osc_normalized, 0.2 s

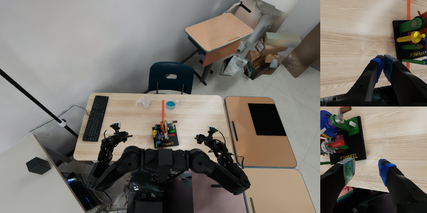R 216 -239 208, 57 33 -76, -1 -91 -40, 31. L 219 242 207, 56 -34 -76, -1 -92 40, 0. Camera -172 31 1268, 50 0 -87, 3 -100 2

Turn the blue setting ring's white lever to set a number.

[0.000, 0.000, 0.000, 0.000, 0.000, 0.000, 0.31, 0.003, 0.005, 0.007, -0.006, 0.005, 0.013, 1.00]
